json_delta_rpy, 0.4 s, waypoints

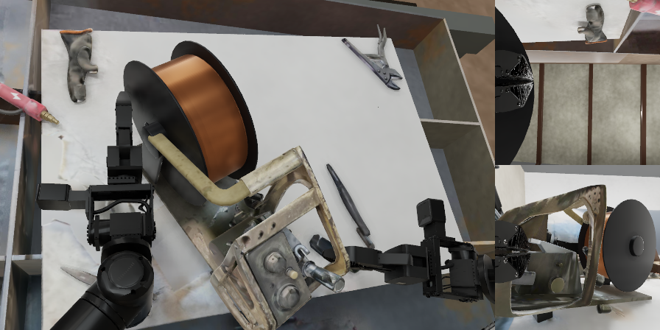R 285 -140 178, 19 98 -8, 0 -8 -100, 0. L 586 202 151, 100 4 -5, 5 1 100, 0. Camera 166 195 850, 37 -27 -89, -9 -96 26

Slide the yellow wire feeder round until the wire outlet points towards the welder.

{"right": {"position": {"x": -24.9, "y": 10.5, "z": -1.1}, "rotation": {"roll": 2.1, "pitch": 1.6, "yaw": -0.4}}, "left": {"position": {"x": 4.7, "y": -38.8, "z": 5.0}, "rotation": {"roll": -1.0, "pitch": -0.7, "yaw": -5.4}}}
